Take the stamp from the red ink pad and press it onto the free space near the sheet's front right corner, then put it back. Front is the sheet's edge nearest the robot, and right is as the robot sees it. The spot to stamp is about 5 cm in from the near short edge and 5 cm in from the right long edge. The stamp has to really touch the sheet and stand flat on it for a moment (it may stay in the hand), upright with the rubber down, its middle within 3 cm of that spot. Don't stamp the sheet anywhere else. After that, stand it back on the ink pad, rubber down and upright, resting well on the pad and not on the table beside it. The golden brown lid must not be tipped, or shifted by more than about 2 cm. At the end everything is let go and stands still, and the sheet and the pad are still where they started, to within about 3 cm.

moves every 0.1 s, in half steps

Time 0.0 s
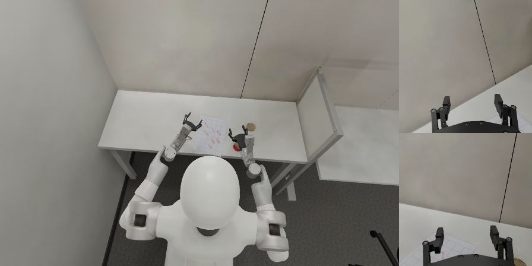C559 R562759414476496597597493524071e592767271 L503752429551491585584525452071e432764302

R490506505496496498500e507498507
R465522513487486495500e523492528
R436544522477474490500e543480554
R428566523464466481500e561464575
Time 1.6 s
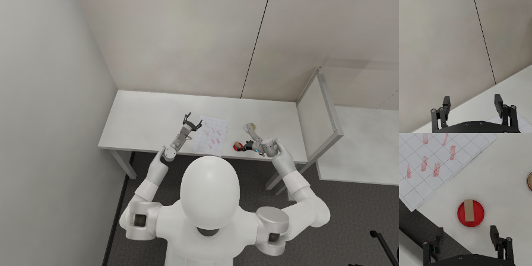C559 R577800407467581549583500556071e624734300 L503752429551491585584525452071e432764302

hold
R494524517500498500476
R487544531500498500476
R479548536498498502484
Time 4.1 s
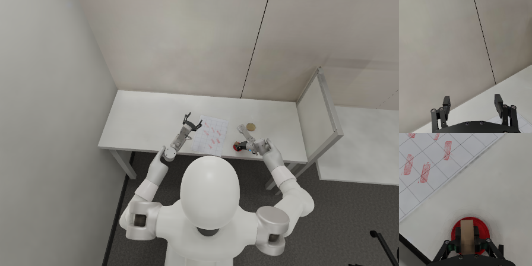C559 R572817417466581548582500558017e613739311 L503752429551491585584525452071e432764302

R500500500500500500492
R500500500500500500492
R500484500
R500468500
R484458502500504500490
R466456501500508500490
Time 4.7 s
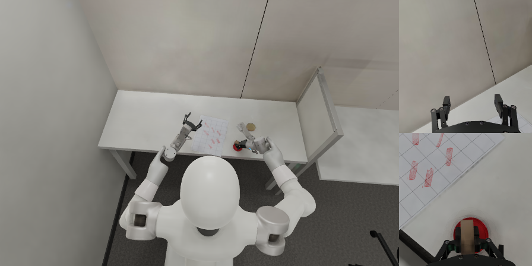C559 R571811417467581549583500556017e614739310 L503752429551491585584525452071e432764302

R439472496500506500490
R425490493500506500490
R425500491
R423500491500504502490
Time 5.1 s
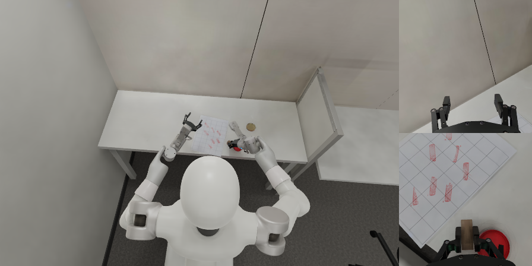C559 R558808417470581551585499552013e610743311 L503752429551491585584525452071e432764302

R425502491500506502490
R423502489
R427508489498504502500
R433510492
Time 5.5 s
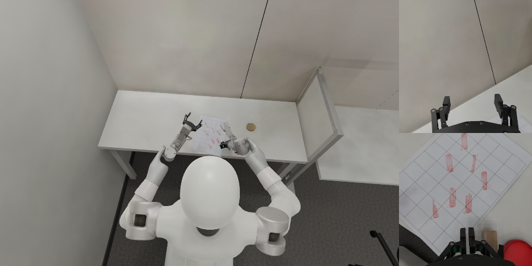C559 R545809416472580552587499549004e603748312 L503752429551491585584525452071e432764302

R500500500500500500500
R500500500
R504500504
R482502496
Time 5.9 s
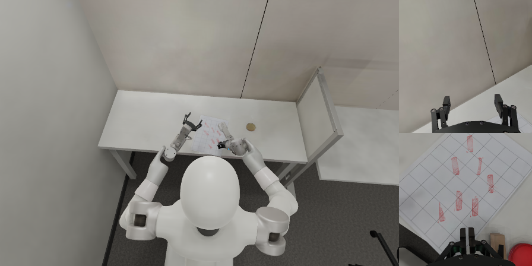C559 R543809416472580553587498549004e601749312 L503752429551491585584525452071e432764302

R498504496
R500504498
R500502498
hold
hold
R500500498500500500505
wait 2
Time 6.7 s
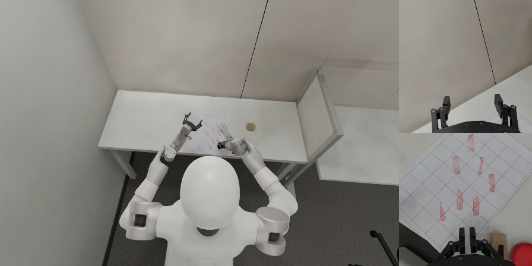C559 R542809416472580552587498549007e601749312 L503752429551491585584525452071e432764302

hold
hold
hold
R526498500498502502536
R550496497498502502536
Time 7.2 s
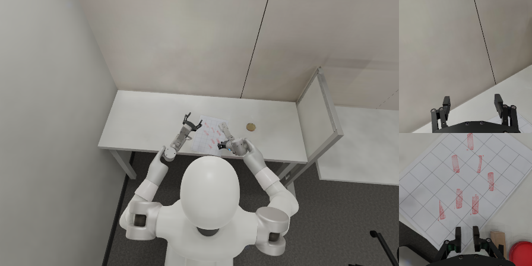C559 R545809415471581552587500549027e602748311 L503752429551491585584525452071e432764302

R566494498500502500525
R564492496500500500507
R556508499
R545522504
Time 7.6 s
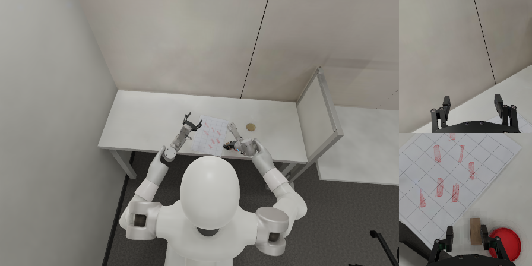C559 R556810414471581551587500548042e609746309 L503752429551491585584525452071e432764302

R528520503
R513520505
R503520506
R496522504
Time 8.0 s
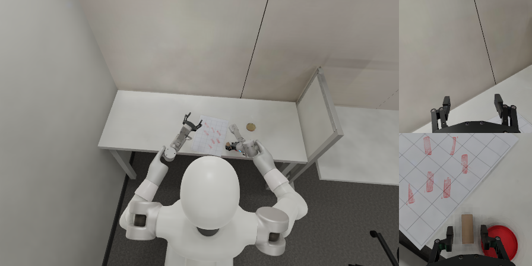C559 R559814415472581552588500548042e609745309 L503752429551491585584525452071e432764302

R494518505
R494516505
R494514505500500500500
R496512504
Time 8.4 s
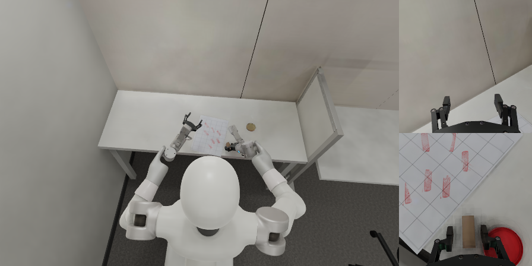C559 R559817415472581551588500548042e607746309 L503752429551491585584525452071e432764302

R496512504
R496506504
R496502502
R498498502
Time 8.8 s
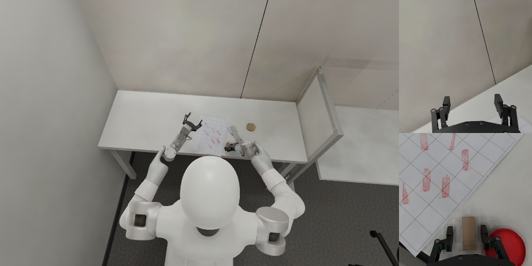C559 R558819416472581551588500548042e607747310 L503752429551491585584525452071e432764302

hold
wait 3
R498498502500500500466
R500500502500500500466
R500500500500500500476
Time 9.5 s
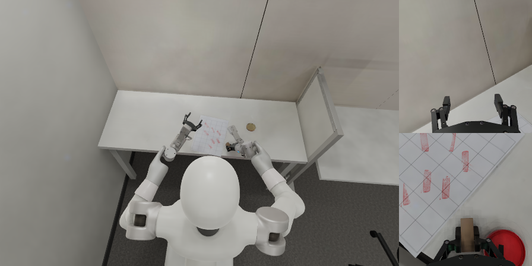C559 R558819416472581551588500548017e607746310 L503752429551491585584525452071e432764302

R500500500500500500492
R500500500500500500492
R500500500500500500492
R500486500
R500470500
R486452501
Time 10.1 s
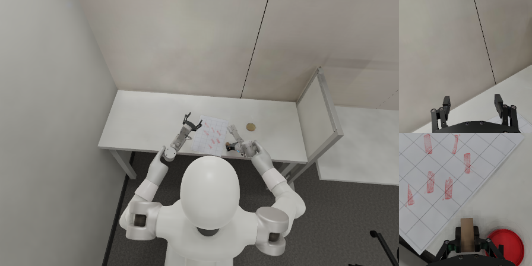C559 R558815416472581551588500548017e607746310 L503752429551491585584525452071e432764302

R472446501500502500490
R446462499
R427480497
R437492494
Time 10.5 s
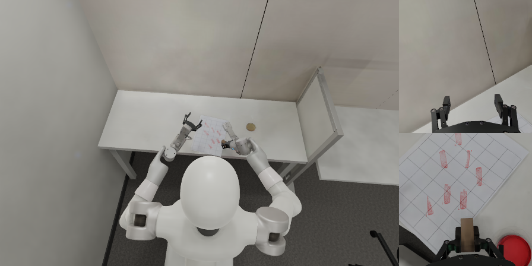C559 R548809416473581552588499548017e603748311 L503752429551491585584525452071e432764302

R441502494500500502490
R447508495
R445510491e475508510
R463508493498502502490e487500509
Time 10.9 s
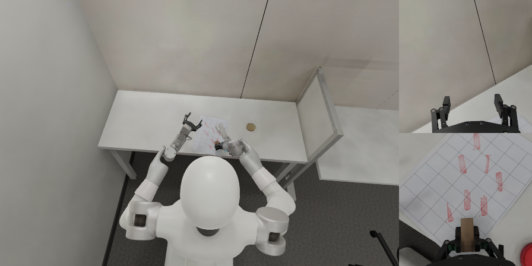C559 R539810414472581552588500547017e599750312 L503752429551491585584525452071e432764302

R480512500
R488518503
R492522499
R492518499
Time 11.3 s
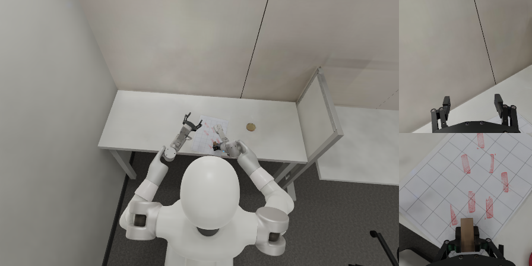C559 R536813415473581552589500546017e597750313 L503752429551491585584525452071e432764302

R492516499
R492514499
R492514497
R492516497
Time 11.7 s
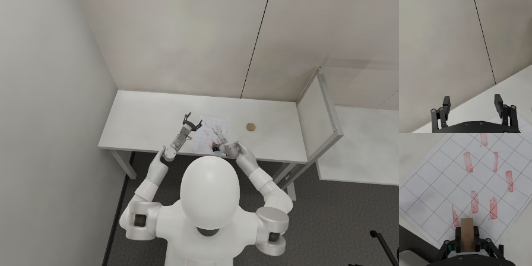C559 R535816414473581552589500546017e596751313 L503752429551491585584525452071e432764302

R496512498
R498504498e505494506
Re505494506
R502498504
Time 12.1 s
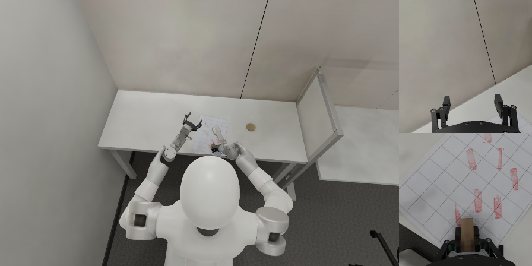C559 R534818414472581551588501547017e596751314 L503752429551491585584525452071e432764302

R502498504
hold
hold
hold
R500504500
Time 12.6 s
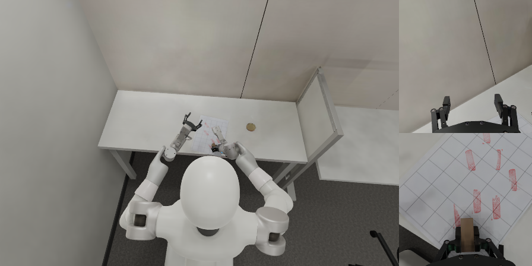C559 R534817414473581552589500547017e596751314 L503752429551491585584525452071e432764302

R500508500
R500510498
R498510498
R498508498
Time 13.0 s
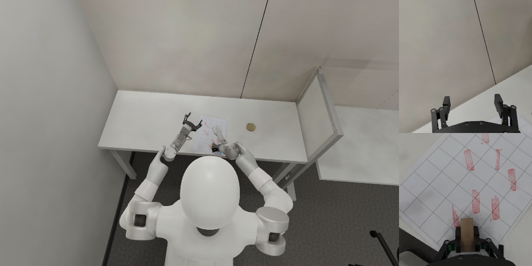C559 R535818415472581552589500546017e596751314 L503752429551491585584525452071e432764302

R498508496
R498508496
R498506496
R500506496
R499506494
R499506494
R500506496
R500506496
R500504496
R500504496
R500504496
R500488496
R500472496
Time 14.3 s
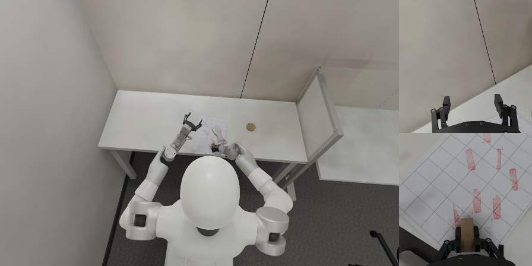C559 R534817414472581552588500547017e596750314 L503752429551491585584525452071e432764302

R514454501
R531444507
R557458509
R573476509
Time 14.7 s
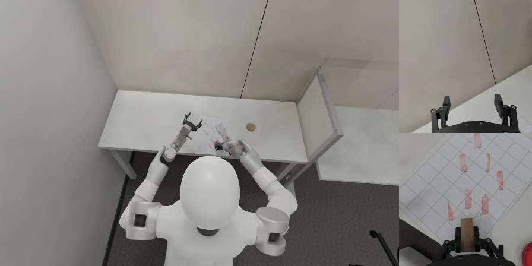C559 R540810414472581551588501547017e601748313 L503752429551491585584525452071e432764302

R581488508502500500490e553466491
R581488510e552464493
R585490508
R583492508
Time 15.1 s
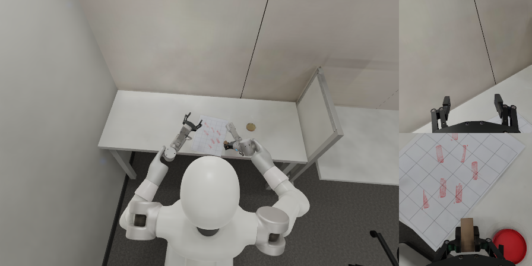C559 R555809414471581551588501548017e611742311 L503752429551491585584525452071e432764302

R581498508500500498490
R573500507
R563500508
R551500507
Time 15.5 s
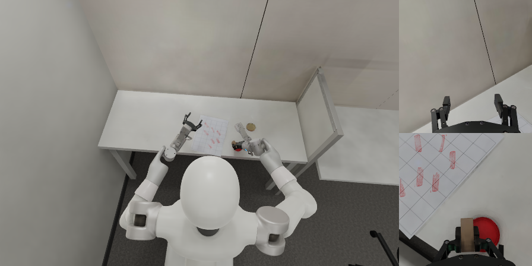C559 R568810415471581550588501548017e615738309 L503752429551491585584525452071e432764302

R533498505
R520504504
R513512505
R512516503
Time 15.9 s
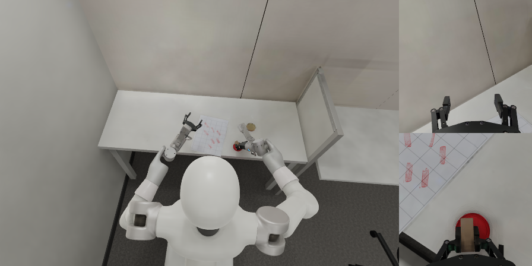C559 R572812415472581551588501548017e616738308 L503752429551491585584525452071e432764302

R508512503
R506512501
R506512501
R504512502
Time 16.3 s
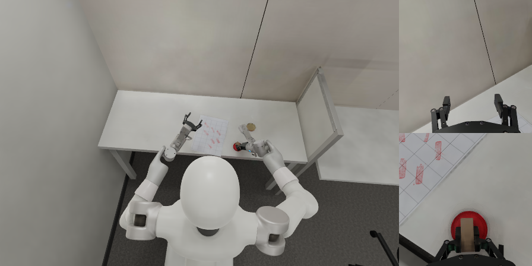C559 R574815415472581551588501548017e616738308 L503752429551491585584525452071e432764302

R504510502
R502504502
hold
hold
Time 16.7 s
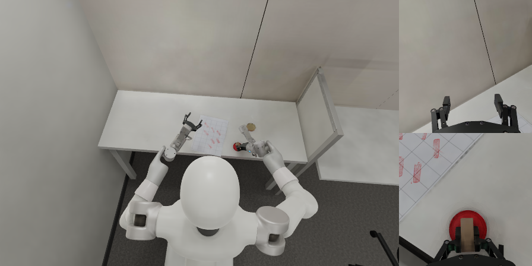C559 R574816415472581551588501548017e616738309 L503752429551491585584525452071e432764302

hold
R499498506
R499500508
R501500506
R500500502
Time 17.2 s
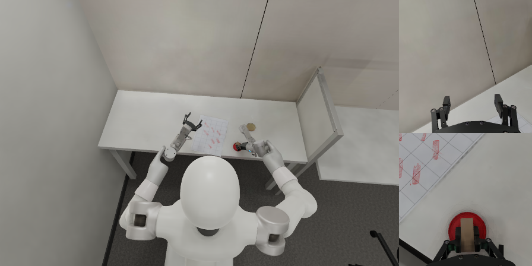C559 R574817416472581551588501548017e615738309 L503752429551491585584525452071e432764302

R500500502500500500519
R500500502500500500519
R500500500502500500516
hold
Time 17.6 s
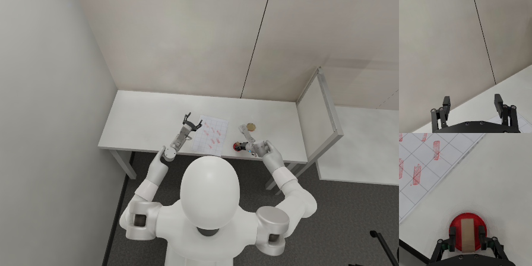C559 R574817416471581551588501548035e615739309 L503752429551491585584525452071e432764302

hold
hold
hold
R504484498500500500535
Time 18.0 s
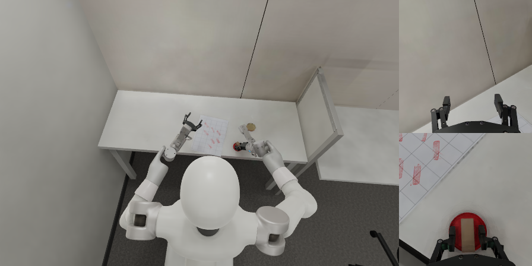C559 R574816416471581551588501548040e616738308 L503752429551491585584525452071e432764302

R505468493500500500535
R514438479500500500524
R521416466500500500507
R528412461
